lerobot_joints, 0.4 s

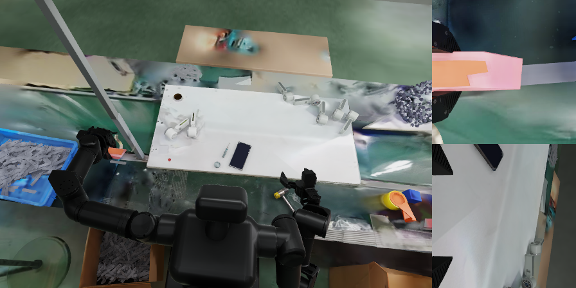R joints 27 -11 -35 -156 -4 68 42, 382 -353 123, 81 18 -56, 25 -97 5, 108. L joints 86 97 73 -78 172 7 70, 424 618 36, 1 10 -100, 99 -10 0, 48. Camera -113 2 1251, 47 3 -88, 9 -100 1
{"right_j1.pos": 26.8, "right_j2.pos": -10.7, "right_j3.pos": -35.3, "right_j4.pos": -156.0, "right_j5.pos": -4.5, "right_j6.pos": 67.7, "right_j7.pos": 42.0, "right_grip.pos": 100, "left_j1.pos": 86.3, "left_j2.pos": 97.2, "left_j3.pos": 73.1, "left_j4.pos": -77.9, "left_j5.pos": 172.3, "left_j6.pos": 6.7, "left_j7.pos": 69.8, "left_grip.pos": 45}

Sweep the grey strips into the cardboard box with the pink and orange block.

{"right_j1.pos": 26.8, "right_j2.pos": -10.7, "right_j3.pos": -35.3, "right_j4.pos": -156.0, "right_j5.pos": -4.5, "right_j6.pos": 67.7, "right_j7.pos": 42.0, "right_grip.pos": 100, "left_j1.pos": 89.3, "left_j2.pos": 101.9, "left_j3.pos": 71.8, "left_j4.pos": -72.6, "left_j5.pos": 175.0, "left_j6.pos": 3.9, "left_j7.pos": 66.3, "left_grip.pos": 33}
